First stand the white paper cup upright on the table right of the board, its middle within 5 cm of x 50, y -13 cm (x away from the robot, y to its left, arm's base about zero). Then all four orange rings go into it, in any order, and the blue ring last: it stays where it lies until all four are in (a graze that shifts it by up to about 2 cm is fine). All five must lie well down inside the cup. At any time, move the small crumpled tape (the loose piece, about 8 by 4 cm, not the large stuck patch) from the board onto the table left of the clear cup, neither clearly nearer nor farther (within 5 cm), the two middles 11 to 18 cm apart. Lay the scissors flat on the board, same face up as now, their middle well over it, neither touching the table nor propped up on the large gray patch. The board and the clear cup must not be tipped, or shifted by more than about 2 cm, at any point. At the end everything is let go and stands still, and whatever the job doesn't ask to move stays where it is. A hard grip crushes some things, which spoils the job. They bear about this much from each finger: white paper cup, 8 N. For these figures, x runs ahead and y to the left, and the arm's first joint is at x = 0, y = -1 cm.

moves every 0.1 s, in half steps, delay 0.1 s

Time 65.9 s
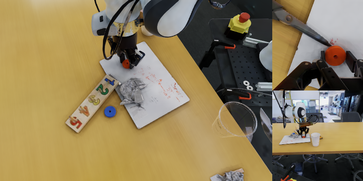C563 R488636346500600500578500438037e578495356

R503500500501500498464
R503466503501500498464
R505432504501500498464
R514402524501514498490
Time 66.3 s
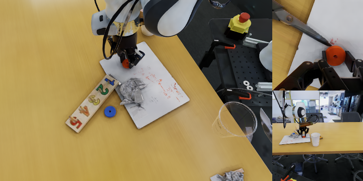C563 R488635346500600500578500438037e579494356

R524384540498528499490
R537398559498548499490
R547420572497560497490
R552442579497568497490
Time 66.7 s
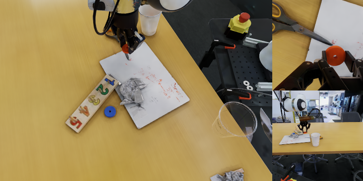C563 R490618355500600502565502424037e589487356

R552456579496572499490
R550462577496574499490
R550460575496574499490
R547458572494574498490
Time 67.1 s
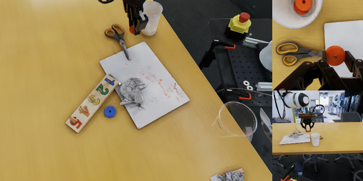C563 R497612369500600502532502405037e597483357

R545456571494574501490
R544456572494574501490
R544456572494574501490
R543470571494568501490
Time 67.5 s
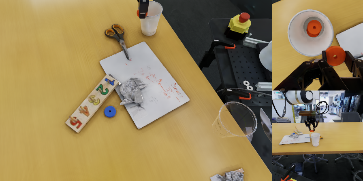C563 R503606383500600502494502400037e603480358

R539484566494562501490
R528522541494542498490
R514554517494524498490
R503570497493510499490
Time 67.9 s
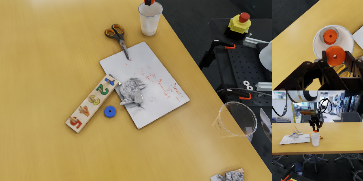C563 R509605392501600502471502404037e606479360

R492576491494504501490
R488576493
R484572495
R485552496
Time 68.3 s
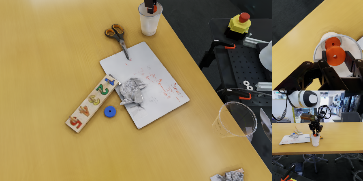C563 R511615392502600501469502405037e602480361

R487534494
R487518494
R485510496
R485508496
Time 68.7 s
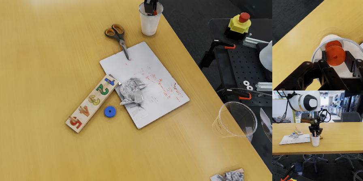C563 R511619392502600501469502405037e600482362

R485508496
R485508496
R487508497
R490508497
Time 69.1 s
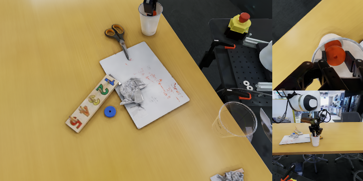C563 R511619391501600500468501405037e600482362

R491506498
R493504499
R493500502
R495498503
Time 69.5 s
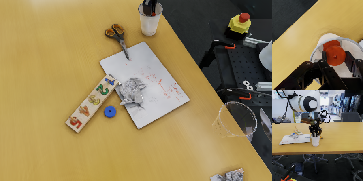C563 R510620391501600500468500405037e599482362

R496498502
hold
hold
hold
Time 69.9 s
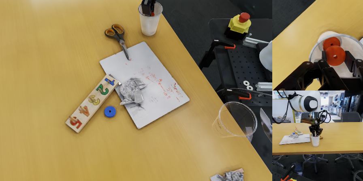C563 R509620391501600500468500405037e598482362

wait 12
R502498501500500500514
R502498501502500501508
R500464500502500501508
R500430500
